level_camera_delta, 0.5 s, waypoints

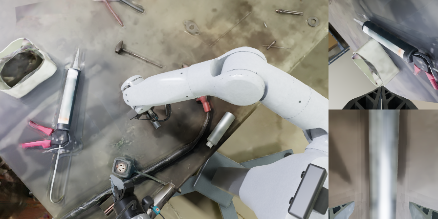R -70 1028 200, 0 100 0, -80 0 -59, 42. L -155 804 -44, -51 50 71, -23 71 -67, 0. Camera 1055, 0 98 19, 100 0 0

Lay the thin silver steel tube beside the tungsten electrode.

R500509499500500500495 L500500500
